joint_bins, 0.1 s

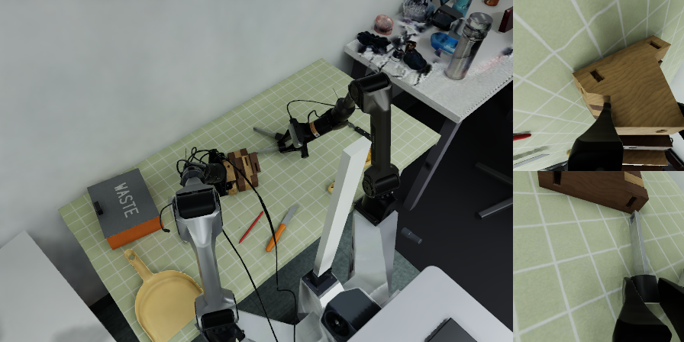R joints -17 114 -41 -86 -45 3, 365 -247 23, 50 57 -65, 87 -37 34, 28. L joints -29 111 -66 -68 32 -30, 359 -5 87, 23 -66 -71, 77 -32 55, 64. Camera -321 443 1147, 47 -39 -79, -64 -77 0

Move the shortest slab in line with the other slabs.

128 128 128 128 128 128 42 128 128 128 128 128 128 135
